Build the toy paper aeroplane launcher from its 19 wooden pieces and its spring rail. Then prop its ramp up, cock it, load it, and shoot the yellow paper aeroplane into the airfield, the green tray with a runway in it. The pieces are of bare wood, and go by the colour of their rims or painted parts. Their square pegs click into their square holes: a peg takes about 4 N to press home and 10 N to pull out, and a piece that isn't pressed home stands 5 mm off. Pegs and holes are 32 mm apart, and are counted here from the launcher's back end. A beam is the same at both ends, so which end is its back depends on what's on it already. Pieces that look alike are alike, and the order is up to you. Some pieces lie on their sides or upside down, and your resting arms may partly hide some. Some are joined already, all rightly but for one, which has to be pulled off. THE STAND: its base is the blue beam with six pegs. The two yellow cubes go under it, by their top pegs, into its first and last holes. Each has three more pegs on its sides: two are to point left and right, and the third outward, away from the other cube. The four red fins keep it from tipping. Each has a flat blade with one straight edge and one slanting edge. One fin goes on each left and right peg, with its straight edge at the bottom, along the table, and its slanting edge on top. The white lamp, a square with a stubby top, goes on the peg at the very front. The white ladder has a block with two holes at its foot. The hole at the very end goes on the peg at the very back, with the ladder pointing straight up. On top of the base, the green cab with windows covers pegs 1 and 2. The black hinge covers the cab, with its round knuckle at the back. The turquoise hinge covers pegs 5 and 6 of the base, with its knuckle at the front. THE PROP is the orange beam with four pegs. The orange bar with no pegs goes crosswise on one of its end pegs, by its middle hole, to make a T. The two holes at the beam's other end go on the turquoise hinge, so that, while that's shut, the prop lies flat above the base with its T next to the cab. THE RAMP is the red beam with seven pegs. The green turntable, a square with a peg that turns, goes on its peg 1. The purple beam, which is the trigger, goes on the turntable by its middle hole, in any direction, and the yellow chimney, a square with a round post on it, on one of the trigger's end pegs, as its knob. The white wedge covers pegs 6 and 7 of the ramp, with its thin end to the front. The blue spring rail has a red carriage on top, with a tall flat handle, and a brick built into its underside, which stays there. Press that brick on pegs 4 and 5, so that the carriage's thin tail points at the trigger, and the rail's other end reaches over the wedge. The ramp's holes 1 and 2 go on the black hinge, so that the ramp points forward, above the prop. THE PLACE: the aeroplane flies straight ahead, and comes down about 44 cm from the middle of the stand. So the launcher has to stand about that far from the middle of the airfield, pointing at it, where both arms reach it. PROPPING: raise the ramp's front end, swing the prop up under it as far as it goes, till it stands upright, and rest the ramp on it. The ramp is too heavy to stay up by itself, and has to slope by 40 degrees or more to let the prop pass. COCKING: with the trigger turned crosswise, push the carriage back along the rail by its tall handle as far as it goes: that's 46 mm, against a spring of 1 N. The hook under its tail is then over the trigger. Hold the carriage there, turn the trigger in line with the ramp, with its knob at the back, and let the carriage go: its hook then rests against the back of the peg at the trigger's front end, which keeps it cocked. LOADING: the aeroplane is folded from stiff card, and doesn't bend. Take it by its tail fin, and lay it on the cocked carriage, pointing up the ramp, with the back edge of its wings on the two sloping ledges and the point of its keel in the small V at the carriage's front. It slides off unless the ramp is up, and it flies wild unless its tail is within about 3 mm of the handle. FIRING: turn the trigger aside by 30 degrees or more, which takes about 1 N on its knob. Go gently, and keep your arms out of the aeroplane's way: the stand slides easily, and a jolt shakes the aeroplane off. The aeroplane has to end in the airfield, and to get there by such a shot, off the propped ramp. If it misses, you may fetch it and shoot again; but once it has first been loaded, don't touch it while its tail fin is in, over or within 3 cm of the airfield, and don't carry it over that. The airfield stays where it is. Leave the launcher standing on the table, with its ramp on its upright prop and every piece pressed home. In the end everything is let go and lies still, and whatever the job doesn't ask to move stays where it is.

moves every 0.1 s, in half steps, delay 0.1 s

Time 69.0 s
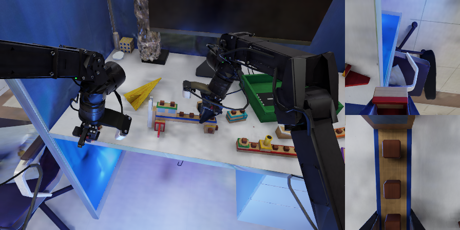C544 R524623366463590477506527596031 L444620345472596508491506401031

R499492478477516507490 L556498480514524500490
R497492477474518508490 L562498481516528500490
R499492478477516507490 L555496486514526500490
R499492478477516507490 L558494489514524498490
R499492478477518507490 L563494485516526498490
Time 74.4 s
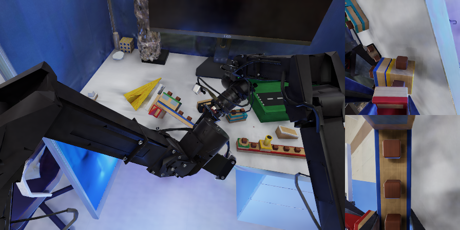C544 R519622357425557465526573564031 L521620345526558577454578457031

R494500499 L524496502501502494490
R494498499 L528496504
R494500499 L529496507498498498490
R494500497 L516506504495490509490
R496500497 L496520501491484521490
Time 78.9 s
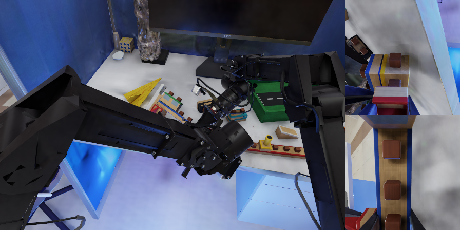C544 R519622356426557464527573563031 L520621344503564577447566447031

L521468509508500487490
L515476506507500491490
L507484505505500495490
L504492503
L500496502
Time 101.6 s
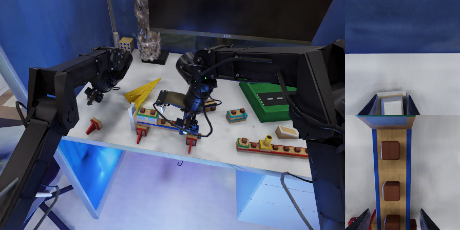C544 R510624359477597505522501597053 L425630405434570528526486596031

R538434506501508504500 L531432499500510502490
R563424514503516509500 L559422497499522506490
R574438516503520509500 L577432498499528506490
R571458509501518508500 L573434499503528505490
R562468504500516510500 L561440497503526507490
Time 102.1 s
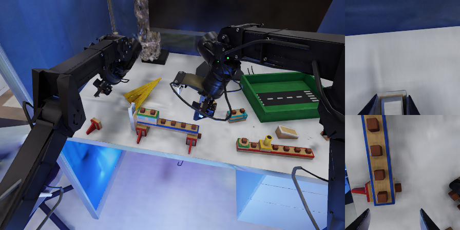C544 R522611361473596509533500595053 L439621405443574535539486591031

R538478502501510506500 L532454501505514507490
R540474502503512507500 L535456499505514507490
R551472500503514509500 L547452495505520507490
R568464504504520511500 L561444495507526505490
R570466503506520511500 L570442495507526505490
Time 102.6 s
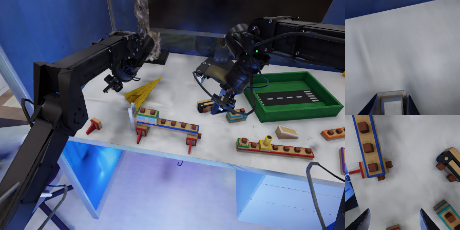C544 R535605362469594513544502590053 L452616404452576544554486583031

R565468496506520511500 L564446492507524505490
R563468496506520511500 L559450487505524505490
R564466494508520511500 L561450487507524505490
R564468490508520511500 L561452487509524505490
R565470488509520509500 L561458483509524505490
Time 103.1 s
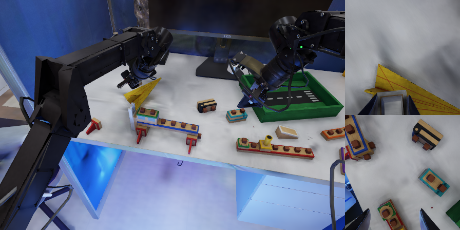C544 R552597360465591523559503581053 L470610401465576554571484568031

R561472485509520509500 L562460481509524505490
R557474483509520509500 L562460481509526505490
R551476482509518509500 L560462481509524505490
R539480486507514507500 L560466479510524504490
R528484488507512507500 L561470475510524504490
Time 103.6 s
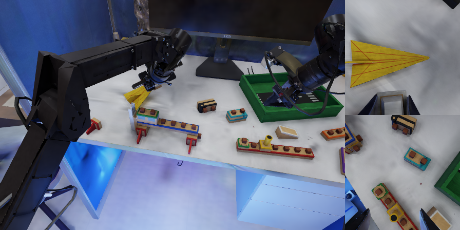C544 R567592355464587534571503570053 L487608395479576562585483549031

R524488490505510505500 L559470475510522504490
R513492496504506503500 L557474472510522504490
R504496501 L557478470509524505490
L555478470512522504490
R499496504 L556482468512522504490
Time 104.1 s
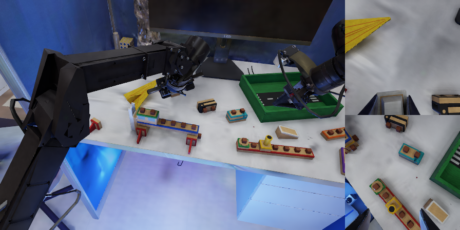C544 R571590353464585537575503566053 L503609387494576565594483529031

R499496504 L554484466512522504490
R497496504 L554486466510522504490
R499496504 L552488462510522502490
L549492461512522502490
L549494461512522502490
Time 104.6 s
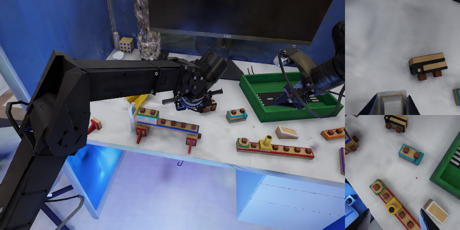C544 R571590354464585538575503566053 L518613376508575566598483507031

L531484481512512502490
L528484476512512502490
L532490466512516502490
L544498454510522502490
L531488472510512500490
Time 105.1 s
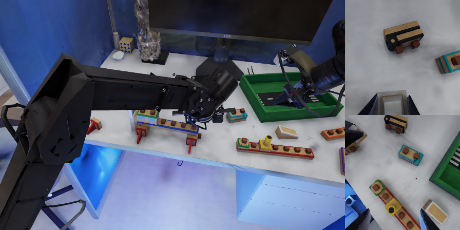C544 R570590354463585538575503566053 L527617366519574564598484489031

L524486473512512500490
L526490466512516500490
L536496453512520500490
L527488470510512500490
L519486479512510500490
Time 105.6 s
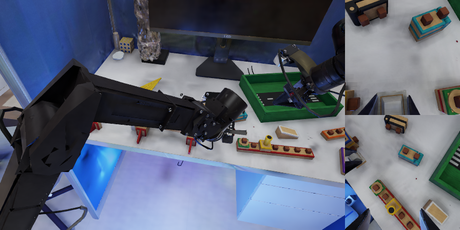C544 R570590354463585538575503566053 L535622354530573561595485471031

L515490480512508500490
L514494478512508500490
L518492476510508498490
L512486488510504498490
L506486503509498497490
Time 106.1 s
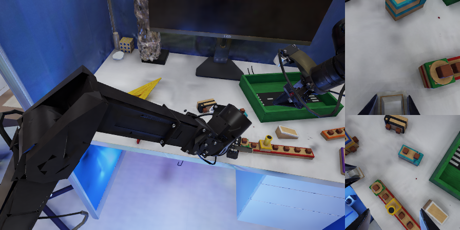C544 R570590354463585538575503566053 L539626346537572559591485461031

L500488510508496499490
L498492512508494499490
L496500512508494501490
L496504512508494501490
L496502512506494501490
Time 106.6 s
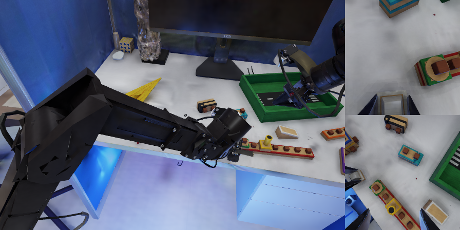C544 R570590354463585538575503566053 L540628345539571559590485459031

L496496512506494501490
L496490512506494501490
L496488512508494501490
L496488512508494501490
L496488514508494501490
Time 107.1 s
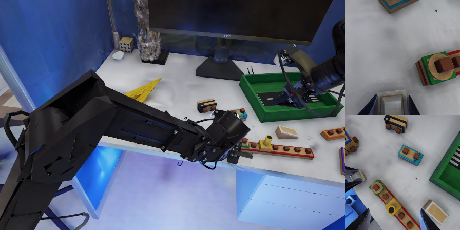C544 R570590354463585538575503566053 L540629345539571559590485459031

L494488511506492501490
L496488510506494501490
L499492506
L499494504
L500496502
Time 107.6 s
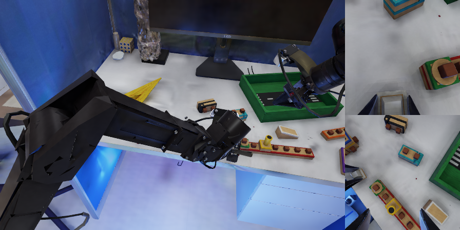C544 R570590354463585538575503566053 L540628347537570562591487461031

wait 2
L500504500
L500510500502498498490
L500514502
L498514500
L498510500
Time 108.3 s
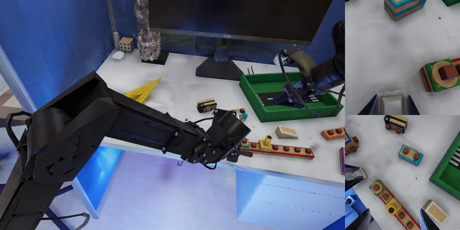C544 R570590354463585538575503566053 L540629347537568563591486461031

L498504500
L498504500
L498506500
L498506500
L498506500
L498504500
hold
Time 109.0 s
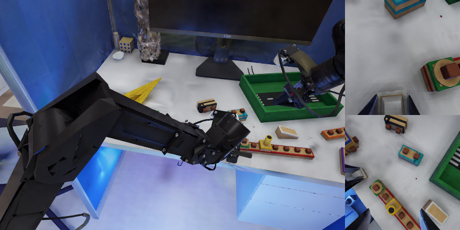C544 R570590354463585538575503566053 L540630347537568563591486461031

hold
hold
L500500500500500500523
L500500500500500500523
L500500500500500500519
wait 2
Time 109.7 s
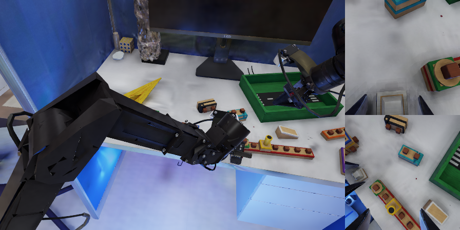C544 R570590354463585538575503566053 L540630347537568563591486461053

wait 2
L494480489
L487460478
L471424491500502502500
L460404512501502504500
L442408532498504510500
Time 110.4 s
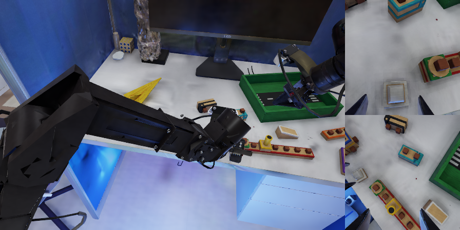C544 R570590354463585538575503566053 L537621345537569563591487461053

L432416544498506514500
L433434540498508516500
L439450531496508514500
L446462524496508514500
L468476513497506508500
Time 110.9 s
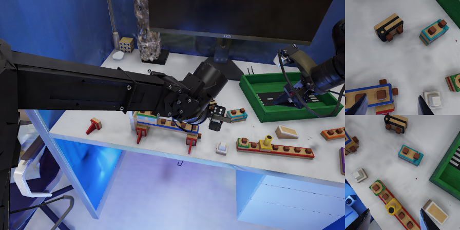C544 R570590354463585538575503566053 L521605356530572562592495461053

L461478514497506508500
L449480518495508509500
L435472526495508509500
L457478518497506506500
L458484512497506506500
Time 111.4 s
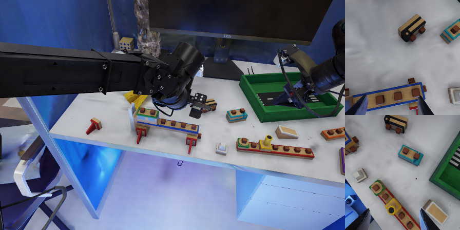C544 R570590354463585538575503566053 L509601362526576559591500459053

L452488511495508507500
L432486518492508511500
L451490513495506507500
L456490507495508505500
L450490506493508505500
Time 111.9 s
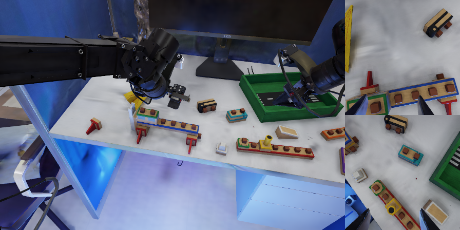C544 R570590354463585538575503566053 L496599366523580556590504457053

L430492509493508509500
L448494506495506507500
L455496501493508505500
L448498498491508505500
L429498503491508505500
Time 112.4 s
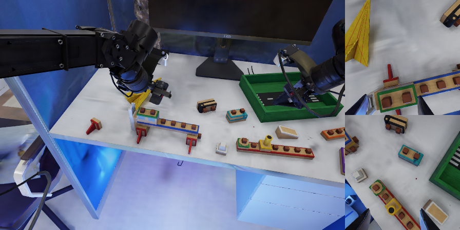C544 R570590354463585538575503566053 L484599368521583551588507453053

L449496502495506503500
L456500495493508503500
L449504492491510503500
L430506493490510502500
L452502495493506503500
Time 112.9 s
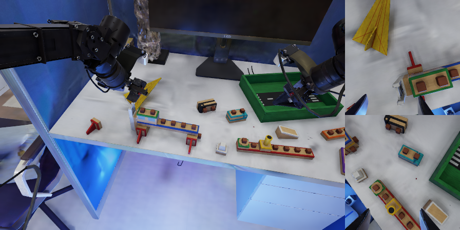C544 R570590354463585538575503566053 L468600370519587546587508451053

L459508490492508501500
L453516487492510499500
L433522486490508500500
L457510491494506499500
L469520489494508497500
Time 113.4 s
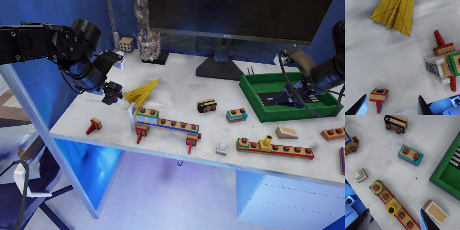C544 R570590354463585538575503566053 L453604370517590541586507450053

L468534485492510497500
L454546485492508497500
L469528493496506497500
L483528491497508495500
L487530490497508495500
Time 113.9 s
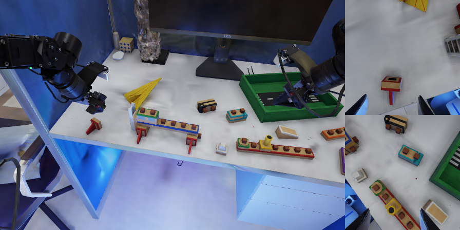C544 R570590354463585538575503566053 L443612367518592536585504447053

L484534487495506495500
L483526491496504497500
L491520495497504495500
L497512495499504496500
L505512497499504496500
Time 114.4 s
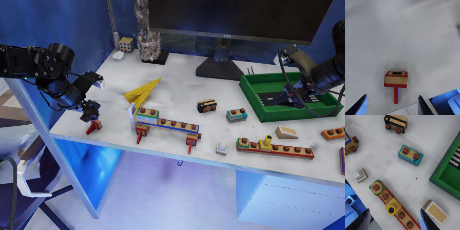C544 R570590354463585538575503566053 L438619365519593533584503446053

L506514499499504496500
L504514499499504496500
L504514499
L506514499
L506514499
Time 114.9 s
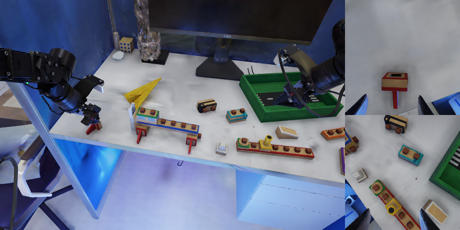C544 R570590354463585538575503566053 L439622365519593532583502445053

L506508499
L506502499
L507500497
L507500497
L507500497
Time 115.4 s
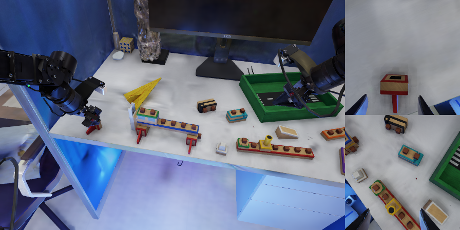C544 R570590354463585538575503566053 L439623366520593532583502444053

L505500497
L503500496
hold
hold
hold
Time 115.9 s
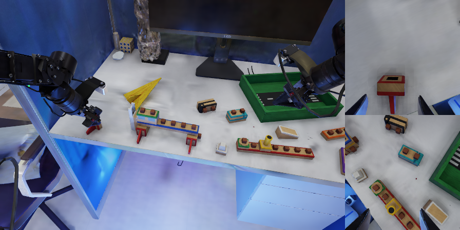C544 R570590354463585538575503566053 L440623365521592532582501443053

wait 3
L501512504
L503522509
L502526512
L500518510
L502514510
L502512510
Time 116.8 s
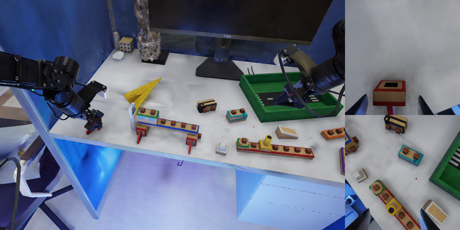C544 R570590354463585538575503566053 L440628366521593531582500443053

L502514510
L502514510
L502514510
L503510509
L501504506502498500460
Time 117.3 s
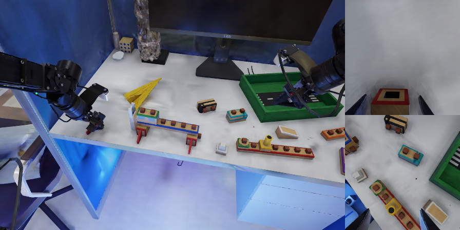C544 R570590354463585538575503566053 L440631367521593531582500443053

L501502504502498500460
L499500504500498500461
L499500504500498500470
L501500504500500500470
L499500504502500500470
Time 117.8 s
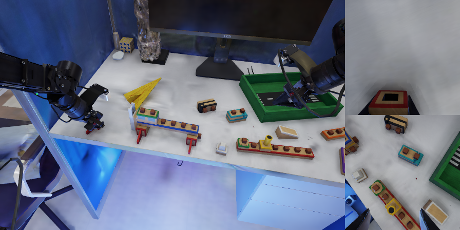C544 R570590354463585538575503566053 L440631368521593531583500444031

hold
hold
hold
hold
hold
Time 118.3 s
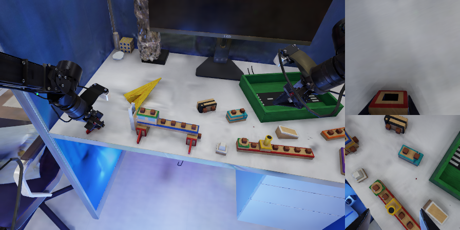C544 R570590354463585538575503566053 L440631368521592532583500444031

R481502505508496501460 L500476500
R464504513516494502460 L500452500
R443504517524492504474 L516432504497492495490
R434500520530490505493 L533428511493484491490
R444498520526492504500 L534446505491482491490
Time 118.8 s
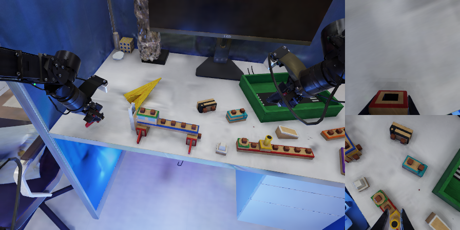C544 R563591355461580545572497569014 L442623370522592533584499446031

R443498515527492506500 L538452502490478488490
R434502510529490509500 L546450503488472486490
R442500507525492508500 L542456504490476486490
R443502503525492510500 L540462500488476486490
R434508494526490512500 L545462499486474486490
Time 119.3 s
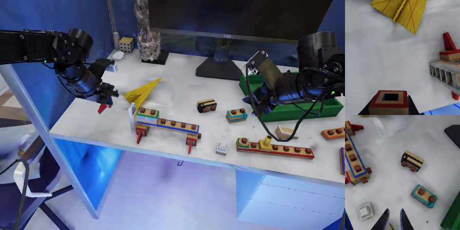C544 R548592357452568555566486574013 L452611373525591532591488461031

R442506493522490512500 L543464499488478486490
R445504489524492512500 L545466495486478486490
R441510479526490514500 L546464493484474487490
R445512477522490514500 L544466493486476488490
R451506474522490516500 L546468489486476488490
